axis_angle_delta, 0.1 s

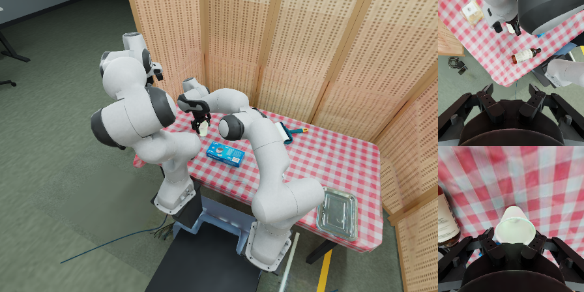R 397 346 59, -6 -28 -96, 98 -20 0, 85. L 202 523 339, -1 0 -100, -59 -81 1, 85. Camera -414 -214 1030, 57 32 -76, 48 -88 0

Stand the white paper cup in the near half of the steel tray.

right position: 0.7 0.8 -0.4; rotation: 0.44 -0.90 -0.09 0.7
left position: 0.0 0.0 0.0; rotation: 0.65 -0.63 0.44 0.1
